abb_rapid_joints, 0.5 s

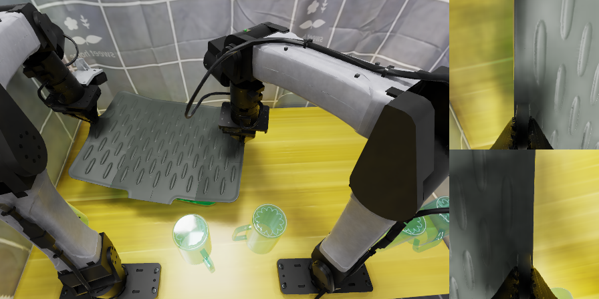R joints 34 99 89 -76 6 44, 281 -61 155, 10 -6 -99, -18 -98 4, 9. L joints 16 104 94 -75 5 25, 347 315 157, 11 -6 -99, -17 -98 4, 9. Camera -67 3 592, 59 -3 -81, -3 -100 2
T_ROB_R: MoveAbsJ [34.3,99.4,89.0,-76.3,6.4,43.7], vmax, fine, tool0;
T_ROB_R: g_MoveTo 9.1;
T_ROB_L: MoveAbsJ [16.1,103.8,94.4,-75.1,5.5,25.2], vmax, fine, tool0;
T_ROB_L: g_MoveTo 8.9;

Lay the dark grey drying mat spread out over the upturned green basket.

T_ROB_R: MoveAbsJ [34.2,100.8,83.9,-67.1,6.1,43.2], vmax, fine, tool0;
T_ROB_R: g_MoveTo 0.0;
T_ROB_L: MoveAbsJ [16.8,106.7,91.3,-67.5,4.1,26.7], vmax, fine, tool0;
T_ROB_L: g_MoveTo 0.0;
